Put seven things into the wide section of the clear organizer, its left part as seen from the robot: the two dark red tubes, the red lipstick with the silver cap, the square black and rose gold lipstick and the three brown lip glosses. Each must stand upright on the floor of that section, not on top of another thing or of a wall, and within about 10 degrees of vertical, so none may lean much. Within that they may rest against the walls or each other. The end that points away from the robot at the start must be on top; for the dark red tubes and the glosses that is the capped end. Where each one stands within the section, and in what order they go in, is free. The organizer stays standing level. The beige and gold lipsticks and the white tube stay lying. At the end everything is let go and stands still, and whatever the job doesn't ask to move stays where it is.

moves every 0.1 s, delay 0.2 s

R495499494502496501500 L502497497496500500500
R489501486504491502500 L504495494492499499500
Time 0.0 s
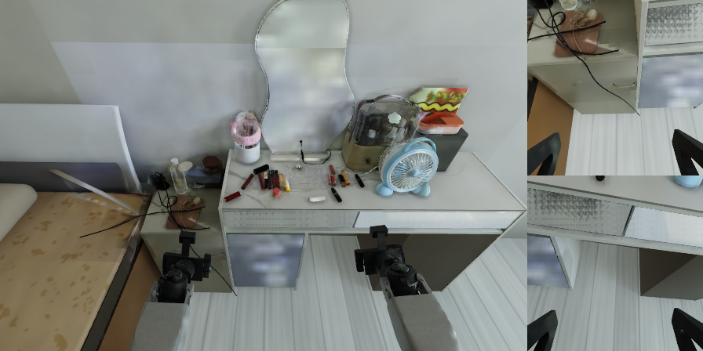C543 R584683365508561579599483503089e578652213 L441686361494563577599511499089e449653210 E500542

R490501482505489502500 L505490495490499499500
R491506478504489502500 L506489496491499499500
R491505479504490502500 L505487498492499499500
R488502480505490502500 L506487504497500498500
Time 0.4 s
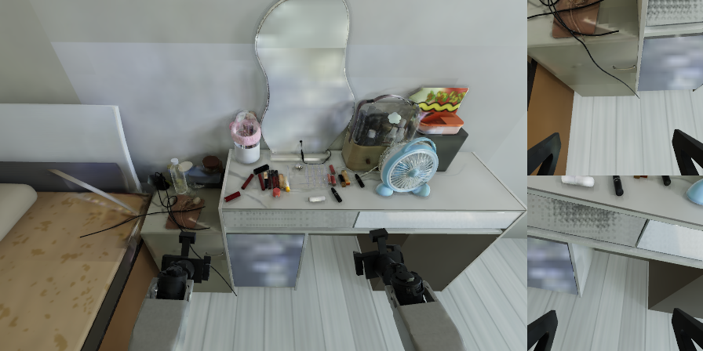C543 R580681362497556583598485514089e582652208 L441686357493573568599511499089e448653211 E500542

R492500486502494502500 L505492498493499499500e402472515
R494500487502494502500 L502492494490499500500e375465525
R490499485504491503500 L496492489485499501500e362457534
R489498482505489503500 L492492484481498502500e361447543
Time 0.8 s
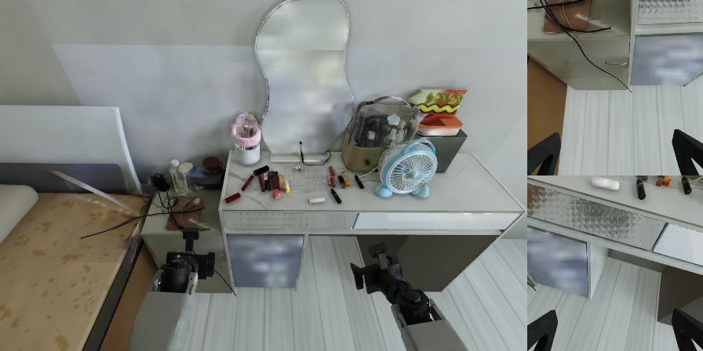C542 R583685356486551585596486524089e593650201 L452684359496576565600506498089e449652216 E500542

R490499482504490503500 L493492480478498502500e369442549
R489503480503490504500 L496492475475499501500e378438552
R487502480503489504500 L492493472473498502500e389436554
R488501481504489504500 L488492470471498503500e400435555
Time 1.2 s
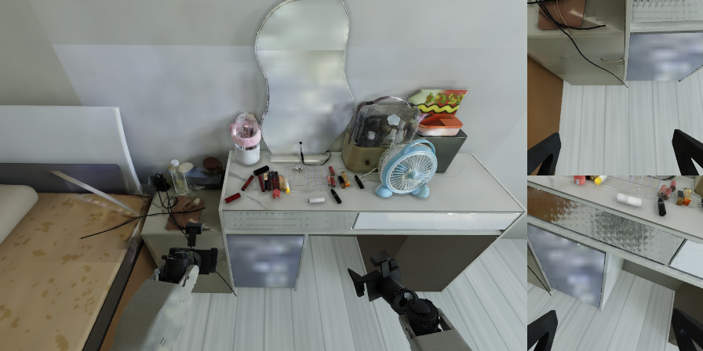C542 R578683352472543586592488536089e598648196 L454682359498580561600504498089e429647222 E500542

R490500481504490504500 L486490469471498503500e413427552
R489501481503490505500 L480490469471497503500e378368586
R493501486501494503500 L482489477477497504500e392371586
R494499487502494503500 L476491476476495504500e401367590
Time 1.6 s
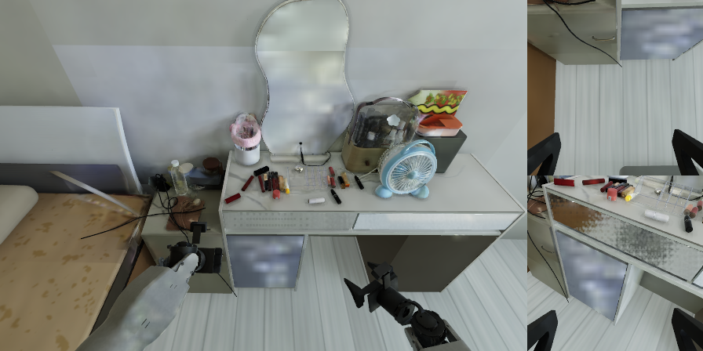C542 R573683345456535583586490550089e602647193 L458681355500588548600502496089e411637232 E500542

R491498485503492504500 L470494471473493505500e410362591
R488500482503490505500 L464495467470492505500e419358590
R489501481502490505500 L459493464468490506500e427354589
R489502480502490505500 L453491463466489506500e434352588
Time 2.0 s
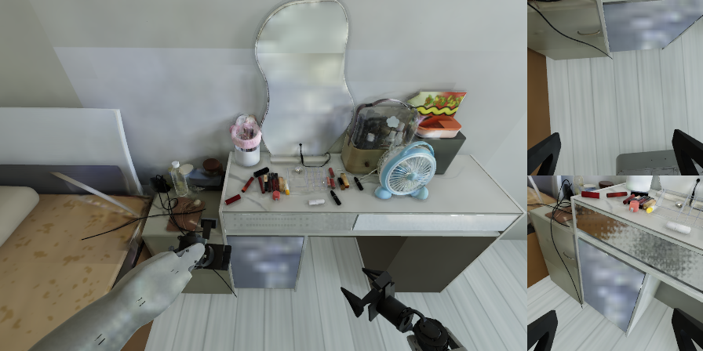C542 R571688344444528578579492561089e609650196 L468683357504591542600499491089e403630246 E500542

R489501481502490506500 L447489462463488507500e441350586
R489500482502490506500 L444487460461487507500e447349584
R494501488501494503500 L440488462464486508500e452360573
R499501495 L436488465467485508500e456370563
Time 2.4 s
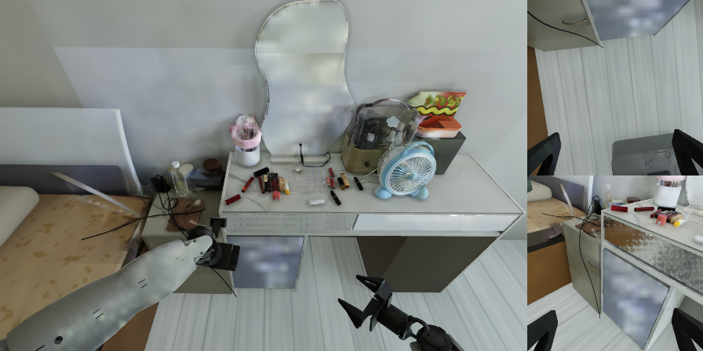C542 R566688337430520569569494572089e612649195 L474682355507594534599497487089e398620257 E500542

L433488469470484509500e460380554
L432488473473484509500e464391545
L433488476477484509500e468402537
R495499492500496503500 L437485477476485508500e475406533
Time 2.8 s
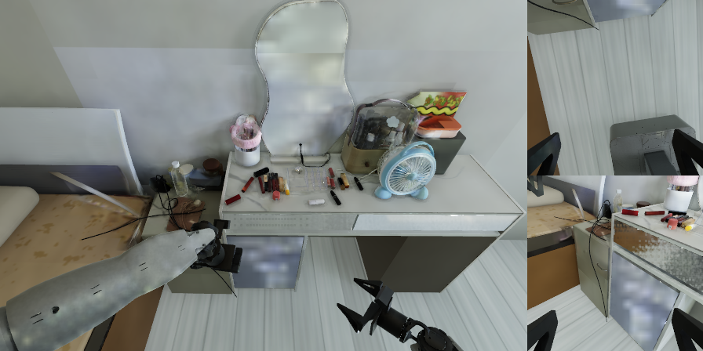C542 R565688336427519566567495574089e613648195 L475682351507597523599496486089e394609265 E500542

R490498486502492505500 L443482478476487506500e481416524
R493497490501494503500 L449482484479487506500e489425521
R495493493501495503500 L459483490481489505500e495442514
R494489494502494504500 L471486496487493503500e502460508
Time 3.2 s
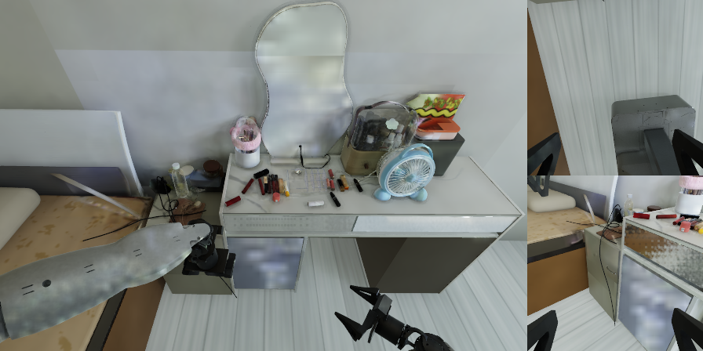C542 R555685328423516562562497578089e604639193 L461675343503600508600497491089e382589270 E500542

R495488498501496503500 L488486505494496503500
R493491497500497503500 L501488501495498501500
R494492498500498502500 L508493497495500500500
R494492498500497502500 L506496494495500500500
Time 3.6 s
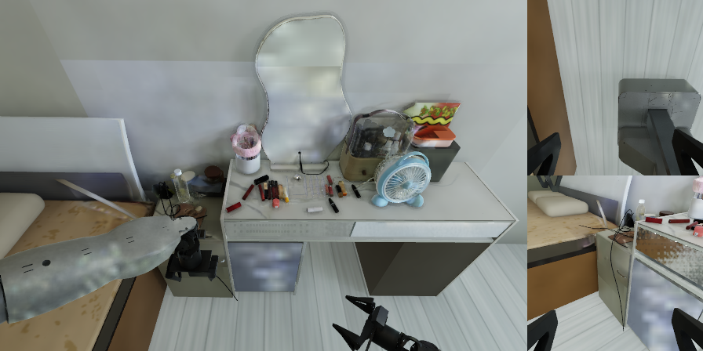C542 R557699322419512557557498582089e606646192 L453686339498600494600502500089e385590269 E500542

R494491497501497503500 L503494496496499500500
R494493496501496503500e492481512 L503494496495499500500e509490500
R493495495500496503500 L500495496495499501500
R492492496501496503500 L503494496495499500500
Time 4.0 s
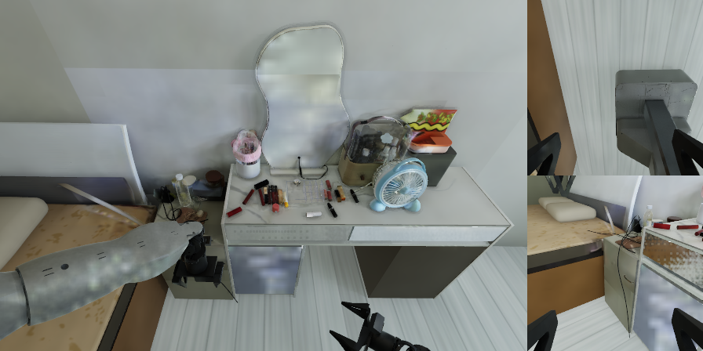C542 R555710322416509553553499585089e604651199 L455697338500599488600500499089e389599271 E500542

R494490499501498502500 L506492499497500500500
R496490502 L504494499
R498493502 L501497500
R499497501
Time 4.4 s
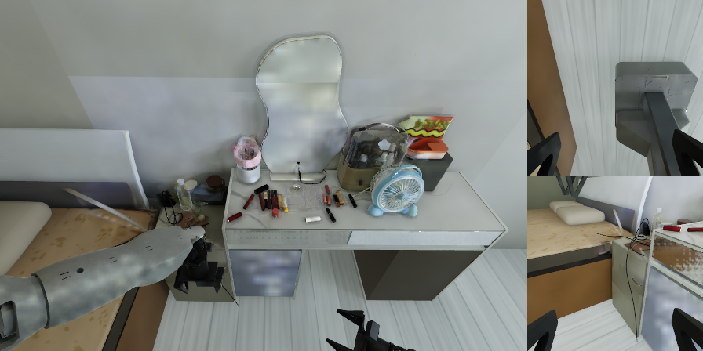C542 R553715321413507549550499587089e599650205 L454701339500599483600500499089e392601274 E500542

R499498500 L500499501
R499498500
R499498500
R499498500 L501498501
R499498500 L501498501
R499498500 L500498501
R500498500 L500498501
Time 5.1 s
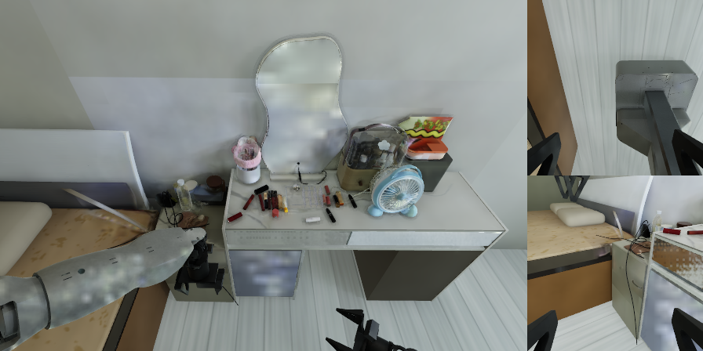C542 R552715322413506549550499587089e599650205 L455702339499598483600500499089e392601274 E500542

L500498501
R500498500 L500498501
R500498500 L500498500
R500498500 L500498500 B504498500
R500498500 B509496500
B513494500
L500498501 B517492500
L500498501 B518492500
L500498501 B518491500
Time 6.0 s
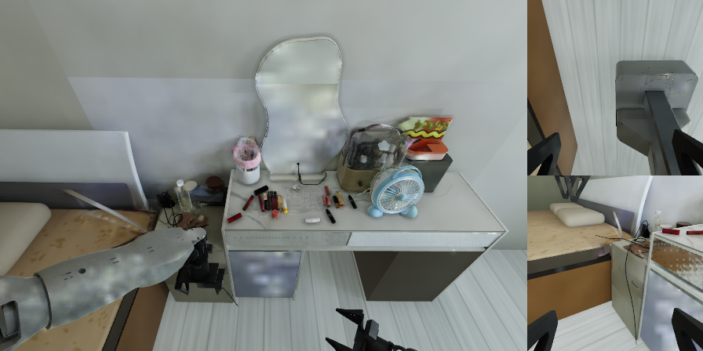C542 R552715320413506550550499587089e598650203 L454702337499598483600501498089e392601273 E500542

L500498500 B518492500
B518491500
B518492500
B518491500
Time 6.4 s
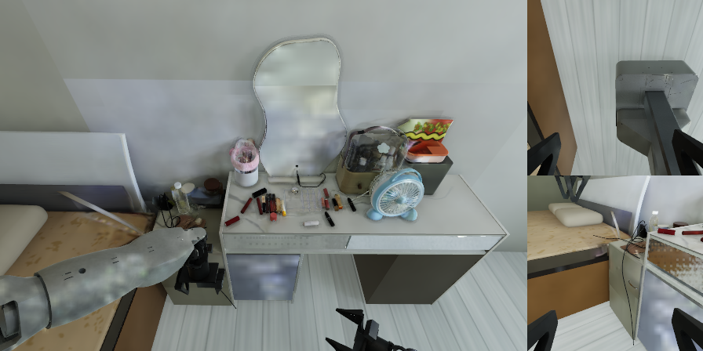C542 R551716322413506549549499587089e598651206 L453703339499598483600501499089e391602275 E500542

B519491500
B518491500
B519492500
L500498500 B518492500
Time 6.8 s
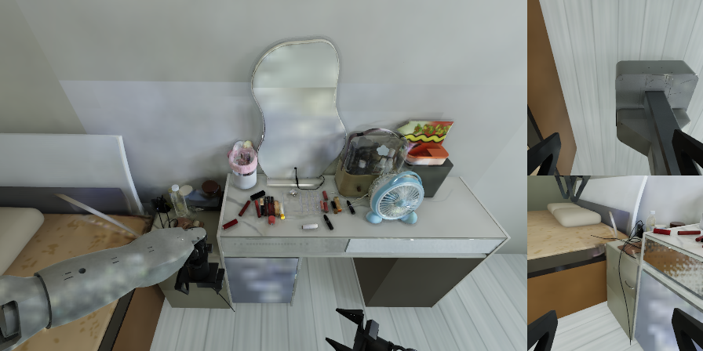C542 R554716324413506548549499587089e602651207 L456704340499598483600501500089e395603274 E500542

B518492500
B518492500
B518491500
B518491500
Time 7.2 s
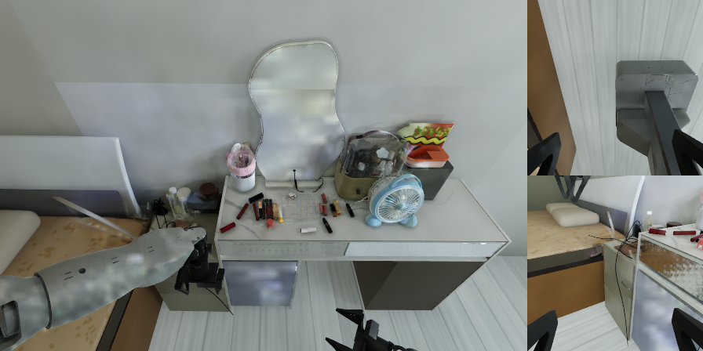C542 R550716320413506550550499587089e596651203 L452703338499598483600501498089e389602273 E500542

B518491500
B518491500
B518492500
B518492500
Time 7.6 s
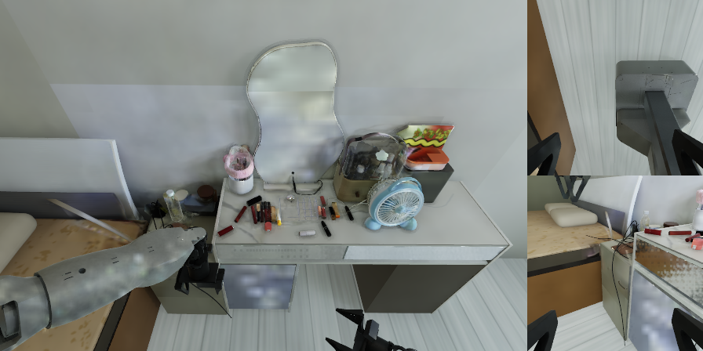C542 R554715320413506549549499587089e602651204 L457703337499598483600501500089e395602271 E500542

B519492500
B519492500
B519491500
B518491500
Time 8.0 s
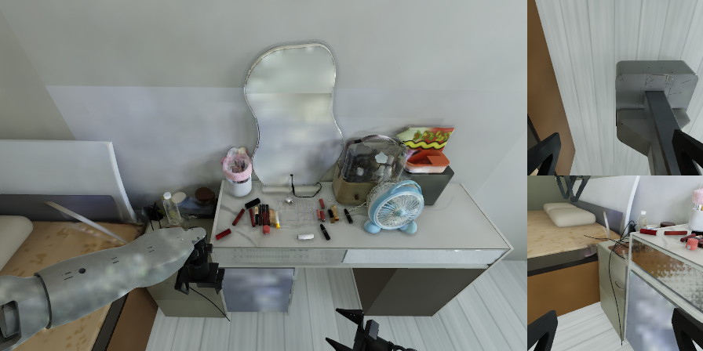C542 R550716323413506550550499587089e596651206 L452704341499598483600501499089e390603276 E500542

B518491500
B518491500
B518492500
B518492500
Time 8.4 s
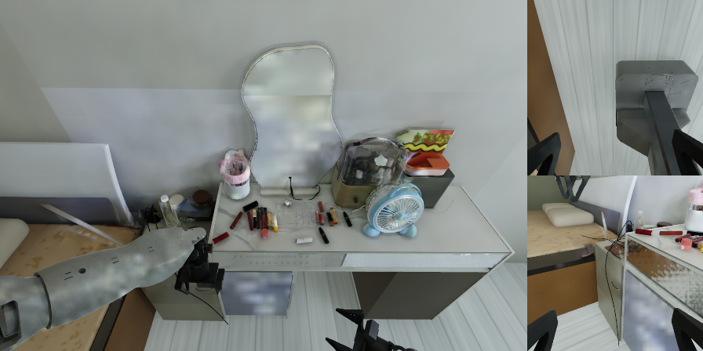C542 R553712323413506549549499587089e600647207 L455700340499598483600501499089e393599275 E500542

B518492500
B518491500
B518491500
B518491500
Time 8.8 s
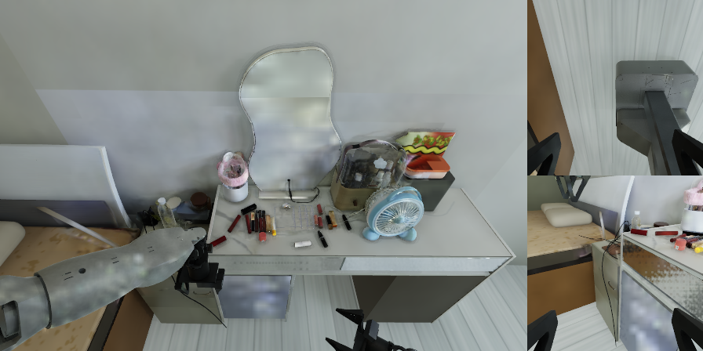C541 R551709322413506549549499587089e599644205 L454696338499598483600501500089e391596273 E500542

B518491500
B518492500
B518492500
B518492500
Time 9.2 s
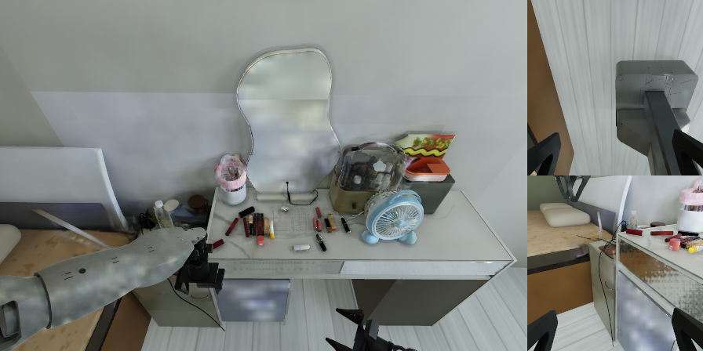C542 R552715322413506549549499587089e599650206 L454702339499598483600501499089e392601274 E500542

L500498500 B518492500
B518491500
B519491500
L500498501 B519491500
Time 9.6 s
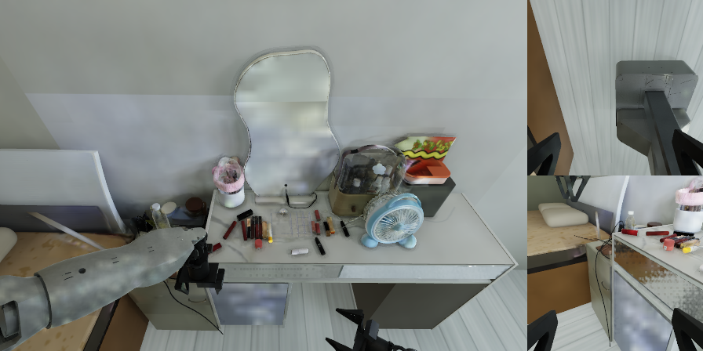C543 R552716320413506549549499587089e600651204 L454703336499598483600501500089e392602271 E500542

B519491500
B518492500
B518492500
B518492500
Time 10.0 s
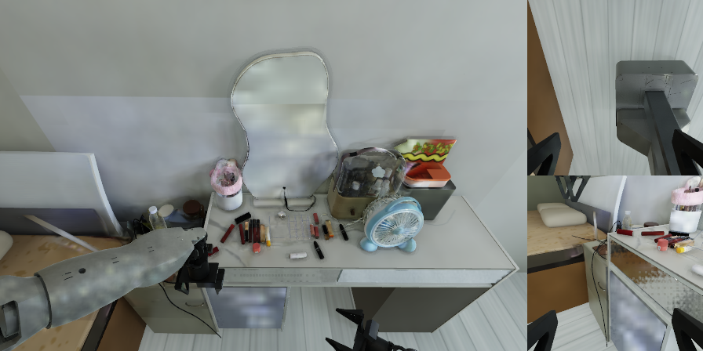C542 R551714323413506549549499587089e598649207 L453701340499598483600501499089e391601275 E500542

B518491500
B518491500
B518491500
B518491500
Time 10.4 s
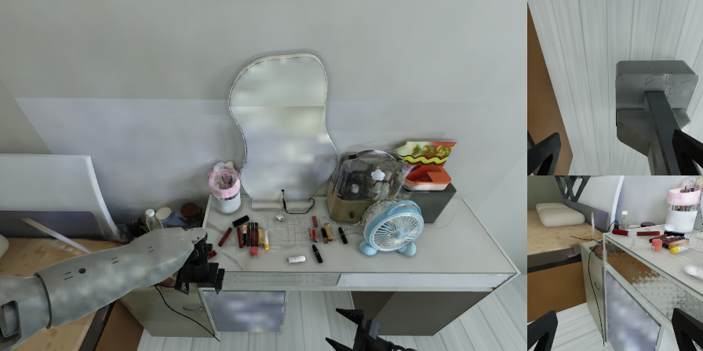C543 R549715320413506550550499587089e595650203 L451702338499598483600501498089e388602273 E500542

B518492500
R500498501 B518492500
B518492500
B518492500
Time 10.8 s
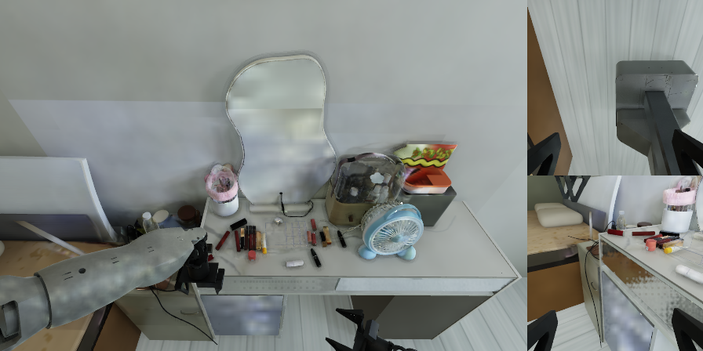C542 R552716319413506549550499587089e599651203 L455704337499598483600501499089e392603272 E500542

B518491500
B518491500
B519491500
L501498500 B519491500
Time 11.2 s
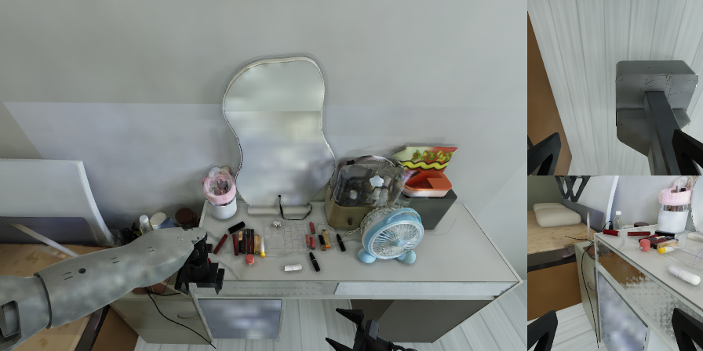C542 R554714322413506548549499587089e602650206 L456702339499598483600501500089e395601273 E500542

B519492500
B518492500
B518492500
B518491500
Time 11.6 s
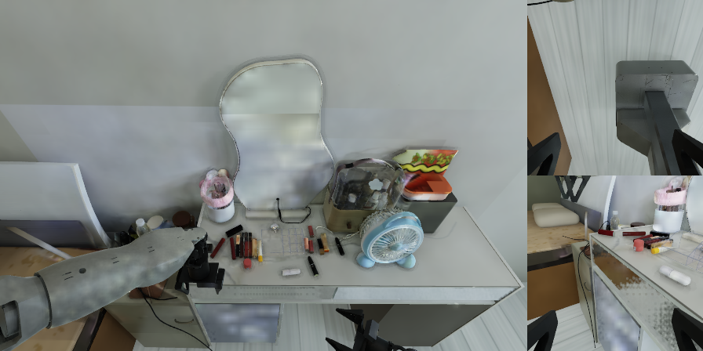C542 R552715321413506549549499587089e599650204 L455702338499598483600501499089e392602274 E500542

B518491500
B518491500
B518491500
B518492500
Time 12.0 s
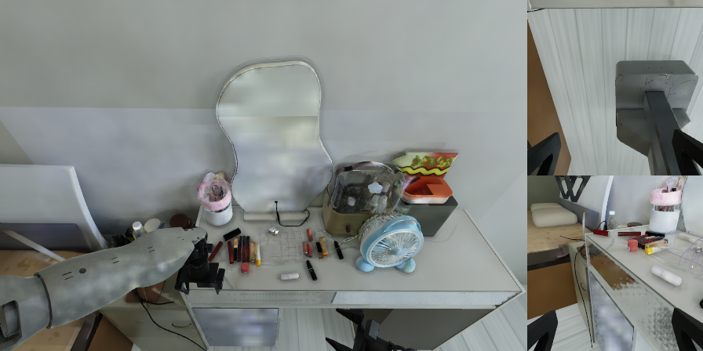C542 R552716322413506549549499587089e599651206 L455703339499598483600501499089e392602274 E500542

B518492499
B518492500
B518492500
B518491500
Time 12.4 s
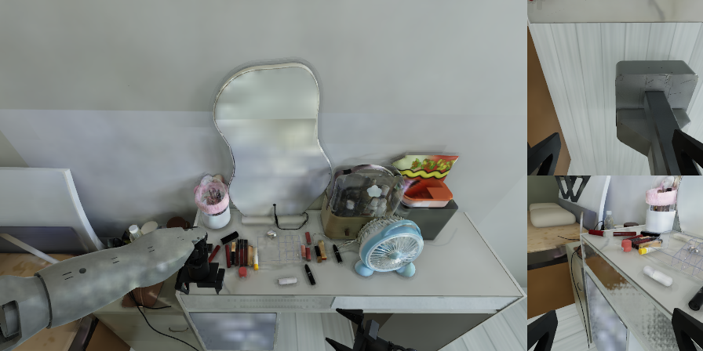C543 R550717317413506549549499587089e598652200 L453704334499598483600501499089e391603269 E500542

B518491500
B519491500
B519491500
B519492500
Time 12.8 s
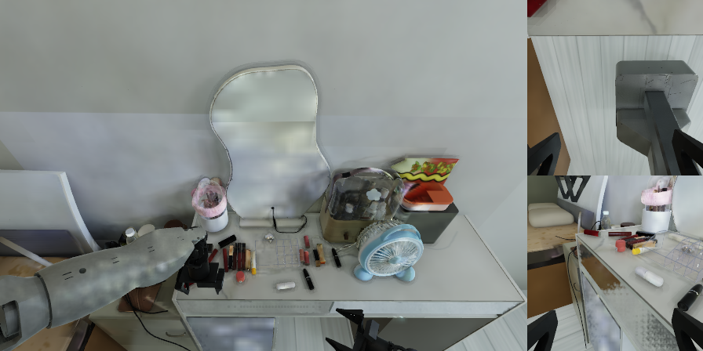C542 R551715321413506549549499587089e599650205 L454703338499598483600501499089e391602273 E500542

B518492500
B518492500
B518491500
B518491500
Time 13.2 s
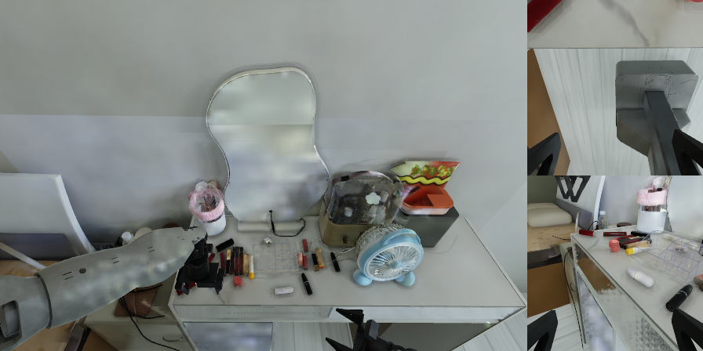C542 R554712323413506549549499587089e601648207 L456700340499598483600501499089e394599275 E500542

B518491500
B518491500
B518492500
B518492500
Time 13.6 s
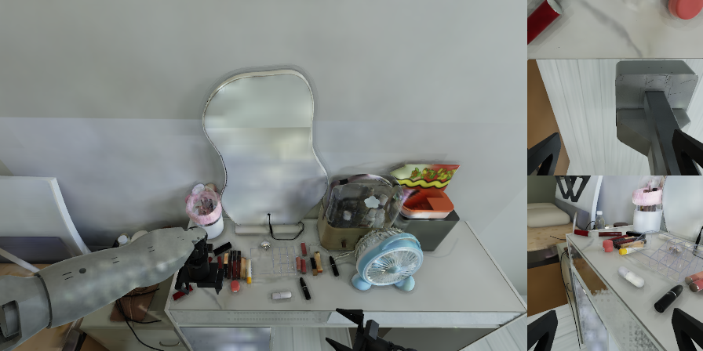C542 R552716320413506548548499587089e600652204 L454704337499598483600501500089e392603271 E500542

B518492500
B518492500
B518491500
B518491500
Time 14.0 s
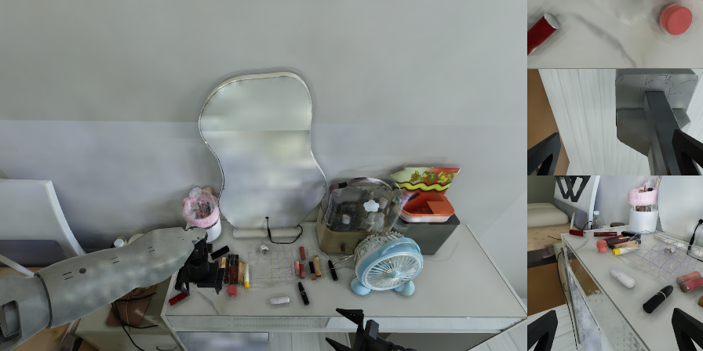C543 R552715321413506548548499588089e601650205 L455703337499598483600501500089e393602272 E500542

B518491500
B518491500
B518492500
B518492500
